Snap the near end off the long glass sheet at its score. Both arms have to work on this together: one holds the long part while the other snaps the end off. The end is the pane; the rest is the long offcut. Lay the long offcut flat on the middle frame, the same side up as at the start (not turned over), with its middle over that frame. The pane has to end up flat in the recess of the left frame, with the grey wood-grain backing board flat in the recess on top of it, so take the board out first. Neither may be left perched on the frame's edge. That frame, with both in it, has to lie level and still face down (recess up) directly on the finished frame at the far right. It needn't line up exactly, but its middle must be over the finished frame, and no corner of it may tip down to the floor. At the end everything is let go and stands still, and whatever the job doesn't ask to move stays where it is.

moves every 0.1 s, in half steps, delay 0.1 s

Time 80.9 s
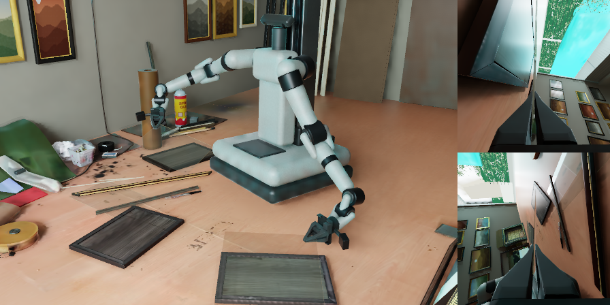C520 R413655760498534406501594534003e480595818 L564702589418513444496402483002e581630666

L502478509493500507499
L499474514489500506499
L497468518488500508499
L493458513486498510499
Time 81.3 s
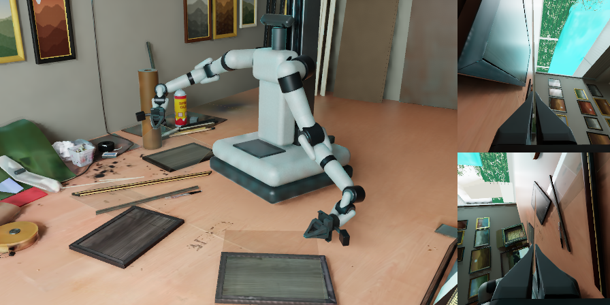C520 R413655760498534406501594534003e480595818 L563698592418509444497401489003e579635673

L492454509484498509499
L493448505482498511498
L494442501479498512498
L494438499477498514497
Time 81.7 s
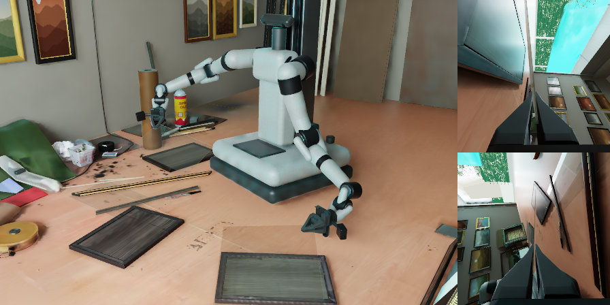C520 R413655760498534406501594534003e480595818 L562694595418505443498400495006e577639681

L494436499477498514500
L493440497481498513495
L495442493483498513494
L496450489485498513494
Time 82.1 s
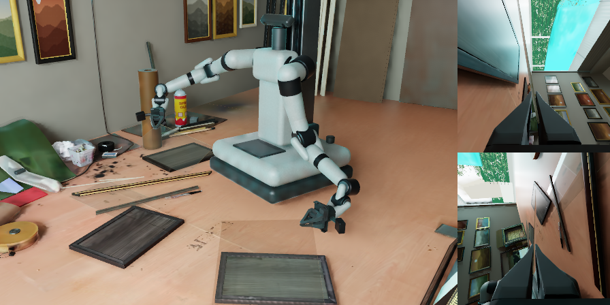C520 R413655760498534406501594534003e480595818 L561690597418501443499400501007e575641685

L498456487487500514494
L501460486488500512494
L501460486488498510494
L501460486488498510494
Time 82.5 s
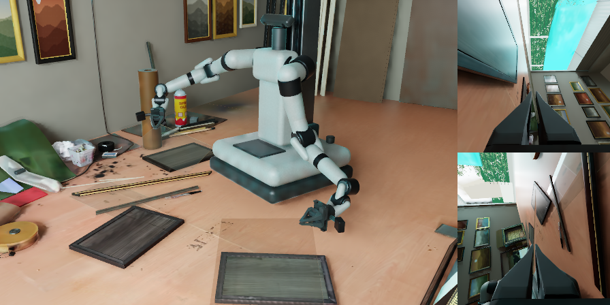C520 R413655760498534406501594534003e480595818 L561690597418499443500400501007e575641686

L499460484488498510494
L499468485490500508494
L498480489495500503494
L499488494
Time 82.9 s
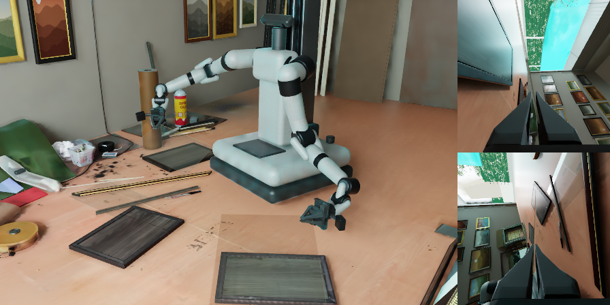C520 R413655760498534406501594534003e480595818 L561685595418494443504400506008e575641685

L498496498
hold
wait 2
L496500499500500502494e500500500
L485494495496504501494e500500498
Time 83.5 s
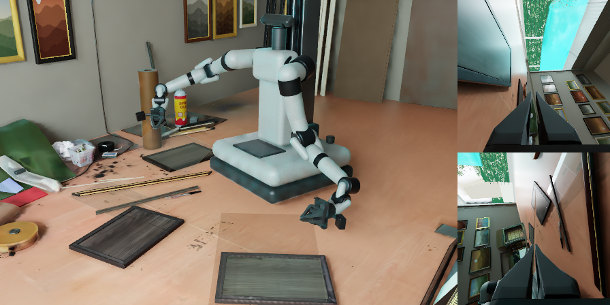C520 R413655760498534406501594534003e480595818 L561685595419493442505400506008e575641685

L468488488492508500494e499498494
L451480480488510500494e498498489
L437470476484512501494e494496487
L424462471480514500494e495496483
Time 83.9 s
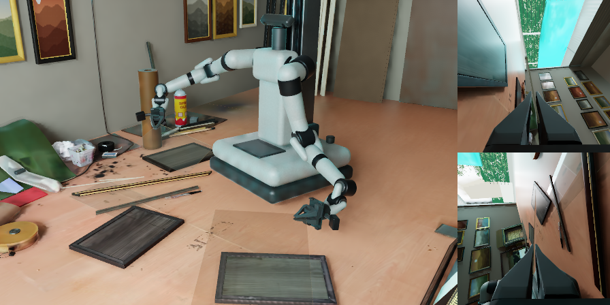C520 R413655760498534406501594534003e480595818 L550681592414487450507401513008e574641683

L412456471477516502493e496494479
L399450473477516504493e492494478
L390446479475518505494e492492476
L383444486475518505494e492492476
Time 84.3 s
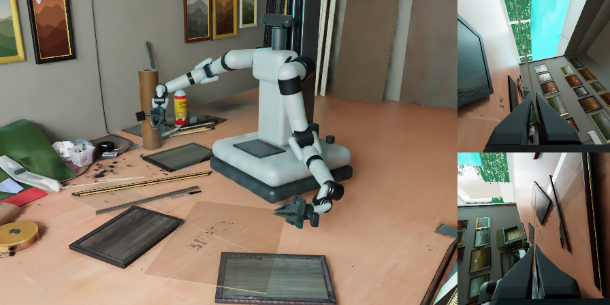C520 R413655760498534406501594534003e480595818 L531673589410478462513404525008e573640679

L377442495476518508493e490490476
L373440502478516510493e488490475
L373440512479516512493e490490476
L374440521482514511493e490488476
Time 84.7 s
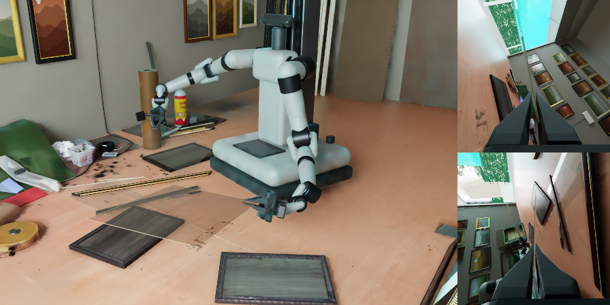C520 R413655760498534406501594534003e480595818 L504662591409465479526410536008e571638675

L376446531486512511493e490488478
L382454541488510510494e490488480
L389460550492510511494e490488480
L396468555497510507494e490486480
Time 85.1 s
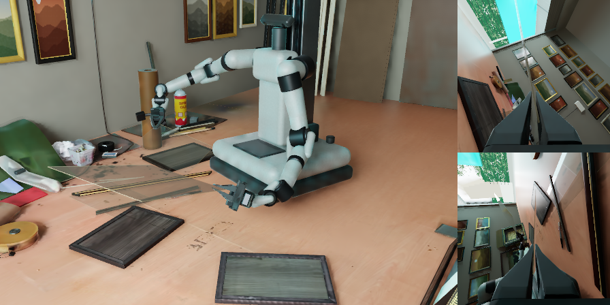C520 R413655760498534406501594534003e480595818 L477653602411455491539416537008e570635670

L405476559501508506493e492486480
L415488561504506503493e493486482
L424498567506504501493e493486484
L432510568509502498493e494486487
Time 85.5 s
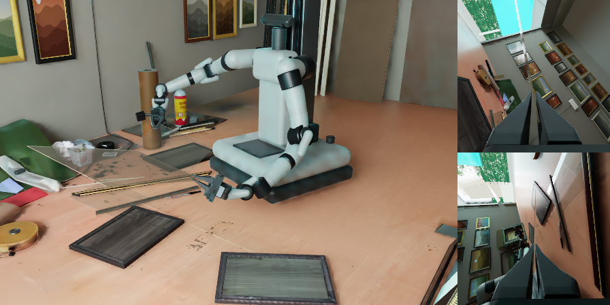C520 R413655760498534406501594534003e480595818 L461652617412453493543415529008e569633667

L444522567510502492493e496488489
L455532567510502488494e498488489
L465540567511500486493e500486490
L475546566511500484493e500488490
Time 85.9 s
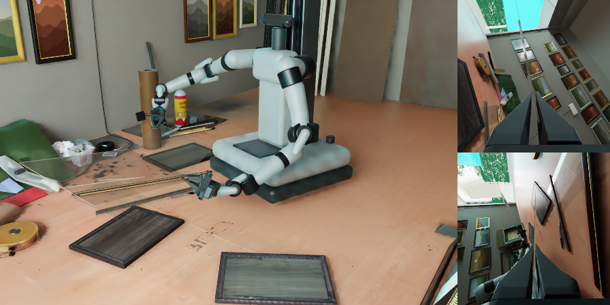C520 R413655760498534406501594534003e480595818 L454660629409460488537409519008e569631665

L484550562510500481493e502488492
L493552556506500481493e502488492
L500552553506498481493e502488492
L507550550504500480493e502490492
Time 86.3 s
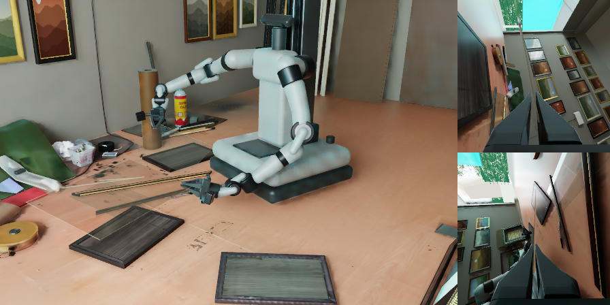C520 R413655760498534406501594534003e480595818 L455676642404478482521403508008e570628663

L510548545502500480493e503492494
L511542539501502482493e503492494
L510530534501500486493e501494496
L507520530496502489493e499494496
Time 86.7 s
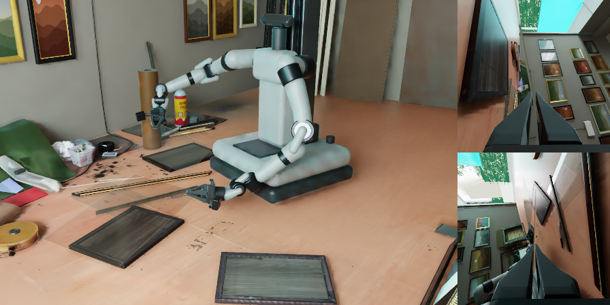C520 R413655760498534406501594534003e480595818 L460686648402491480509400502008e571627662

L502510523495502493493e498496498
L495498515494504497493e496498499
L490490508494504501493e496500499
L486484508493504503493
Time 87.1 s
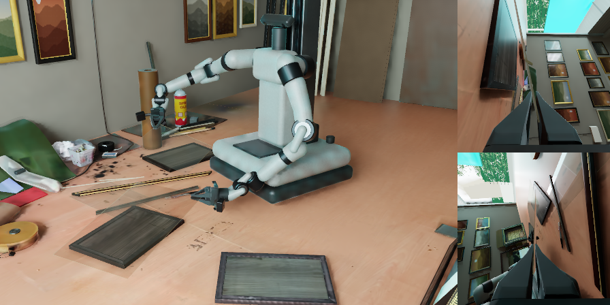C520 R413655760498534406501594534003e480595818 L462690649402496479504400501008e572626662

L486484510493504503493
L488486512493504503493
L488486512493506503493
L488490510495504503493
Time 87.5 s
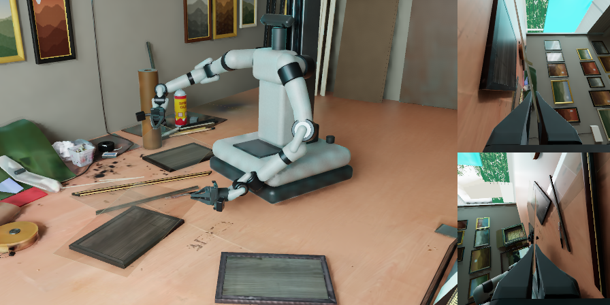C520 R413655760498534406501594534003e480595818 L461689650402495480505400503008e571626662

L491492506
L495496503
hold
hold
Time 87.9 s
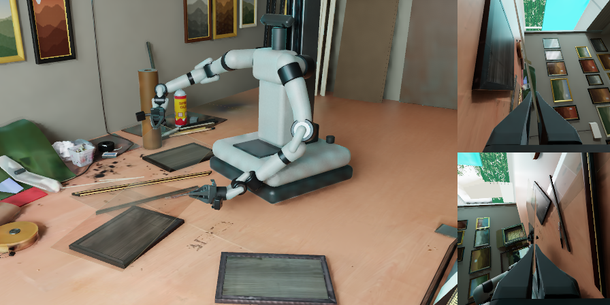C520 R413655760498534406501594534003e480595818 L460688651402494481505400504008e570626662

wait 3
L501506496500502500493
L497510493500504498493
L492518488502510498493
L482520486502514500493e477514514
L478520486504516503493e464514518
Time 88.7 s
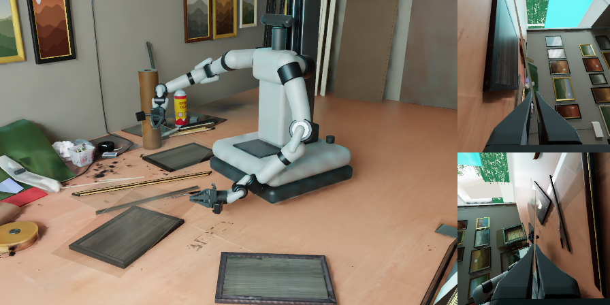C520 R413655760498534406501594534003e480595818 L459693647401496488504400504009e566626663

L480526488506516501493
L487532495509514498492
L486526499509510496493
L488516508509506496493
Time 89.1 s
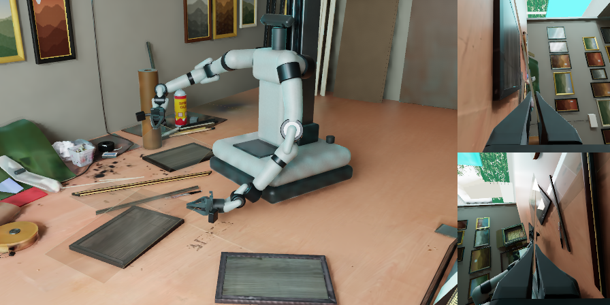C520 R413655760498534406501594534003e480595818 L457697643400497495503400502008e558627664

L496520511512504492494
L502528513514502489494
L502530509510502488494
L504528509510500488495
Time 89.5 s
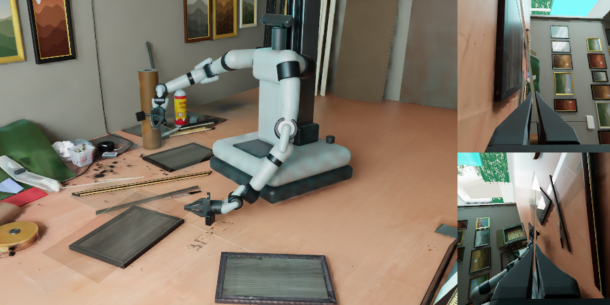C520 R413655760498534406501594534003e480595818 L456699643400501497499400497005e554626665

L504526509510500488496
L506526509510500488497
L507528507510500488497
L507526507510500490498
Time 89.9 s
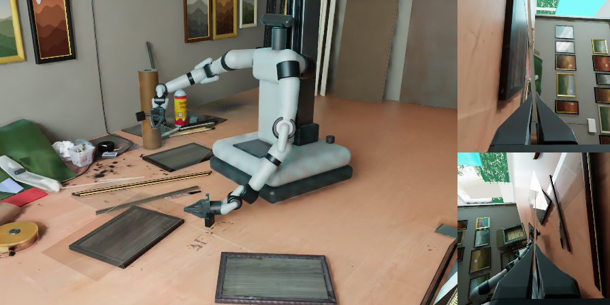C520 R413655760498534406501594534003e480595818 L455701644400505498495400494003e552625665

L509526508508500489498
L511528508508500489499
L512530510508500489499
L512526510506500491499
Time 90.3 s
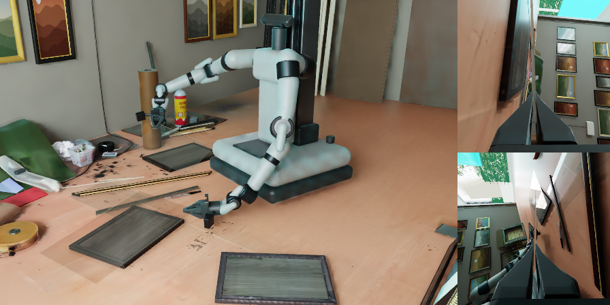C520 R413655760498534406501594534003e480595818 L455701643400506498494401492002e550625666

L514524511506500491499
L514524511506500491499
L515524509504500491499
L513522509503500493499
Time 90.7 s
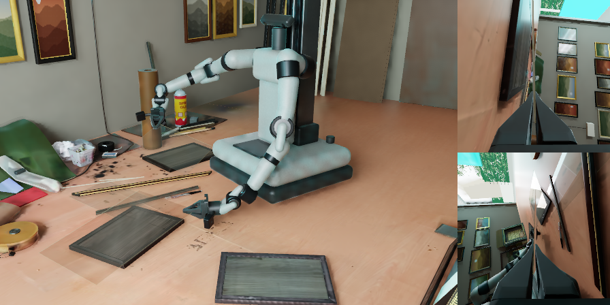C520 R413655760498534406501594534003e480595818 L455702644400508498492401490002e550625666

L511518506
L511516504
L507510503
L506506501
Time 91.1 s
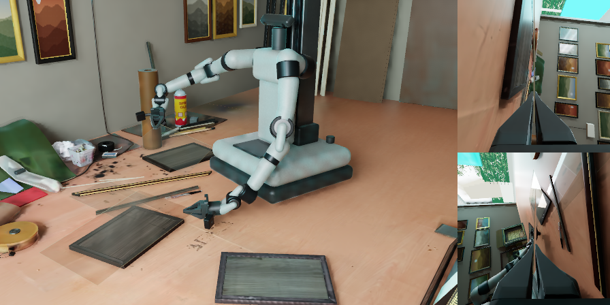C520 R413655760498534406501594534003e480595818 L455702644400508498492401490002e550625666

L504506503
L504506503
L504504503
L502504502
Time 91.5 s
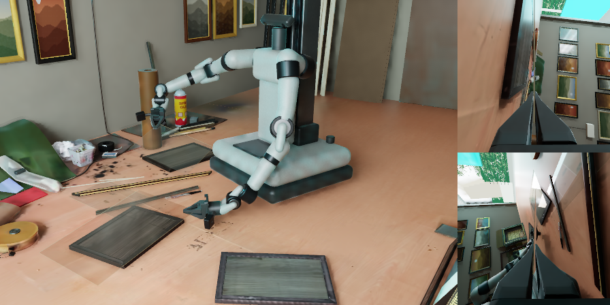C520 R413655760498534406501594534003e480595818 L455703644400508498492401489002e550625666

L502504502
hold
hold
hold
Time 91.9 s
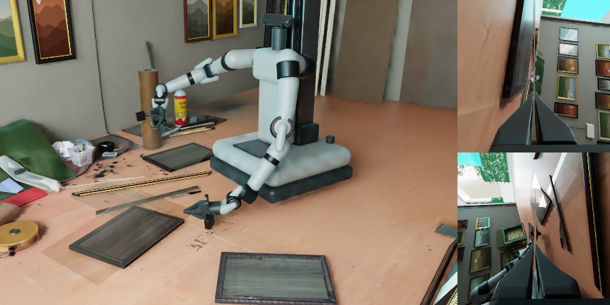C520 R413655760498534406501594534003e480595818 L455703644400509498492401489002e551625666

L498502500497500495540
L498504500496502491540
L493500495492500486539
L492502490489500482519
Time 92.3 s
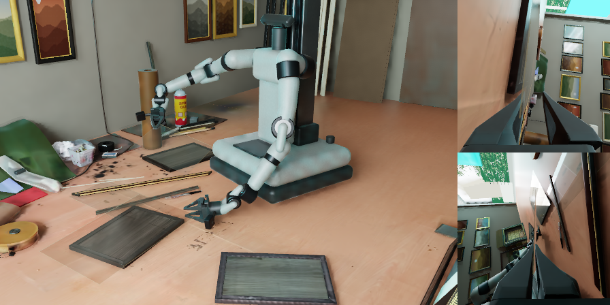C520 R413655760498534406501594534003e480595818 L456706646401516499484402490044e552625665

L490498490488502479506
L490498490488500479500
L492498488490500480500
L494502489494500478500
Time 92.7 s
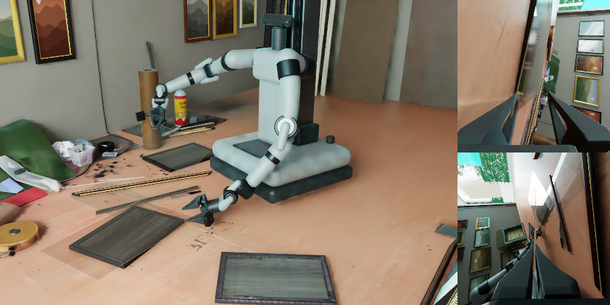C520 R413655760498534406501594534003e480595818 L455708647405532499468405497051e555624663

L498506489496500479500e509500496
L500506490498498479500e511504498
L509506496499498485500
L515502499500500490500
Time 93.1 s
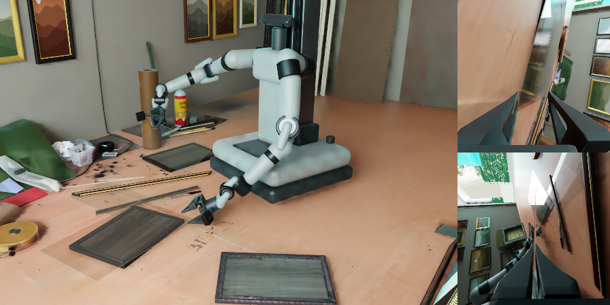C520 R413655760498534406501594534003e480595818 L457711646411546499454411498051e557623662

L521502498
L524500492
L523500494498498498500e535510497
L523498496e537512499
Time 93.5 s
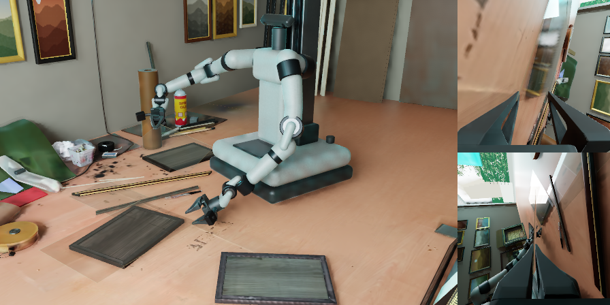C520 R413655760498534406501594534003e480595818 L461711645412548499452412498051e562623660

L531500500499498496500
L537502499
L535482497498500500500
L536466495
